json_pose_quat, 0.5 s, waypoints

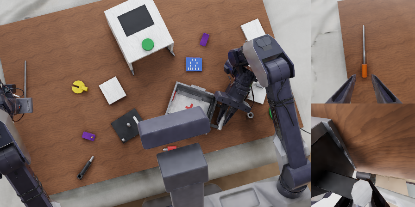R 206 -210 66, -64 60 -48, -56 -79 -25, 15. L 442 412 81, 23 -5 -97, -23 -97 0, 32. Camera 136 39 1342, 15 -4 -99, -28 -96 0
{"right": {"position": [0.206, -0.210, 0.066], "rotation": [0.253, -0.837, 0.199, 0.442], "gripper": 0.015}, "left": {"position": [0.442, 0.412, 0.081], "rotation": [0.012, 0.986, -0.116, 0.116], "gripper": 0.032}}

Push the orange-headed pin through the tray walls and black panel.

{"right": {"rotation": [0.252, -0.837, 0.199, 0.443], "gripper": 0.000}, "left": {"position": [0.448, 0.412, 0.042], "rotation": [0.012, 0.987, -0.119, 0.111]}}
